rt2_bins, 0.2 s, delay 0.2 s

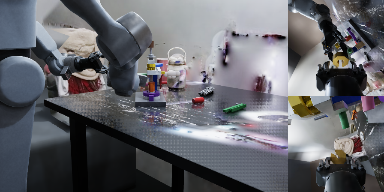R 470 111 146, 45 89 8, -22 20 -96, 54. L 471 114 154, 46 -88 9, 54 19 -82, 65. Camera -278 -1018 304, 61 76 -22, 78 -62 0

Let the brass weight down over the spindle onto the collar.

0 128 128 128 128 128 128 221 126 132 128 128 128 128 89
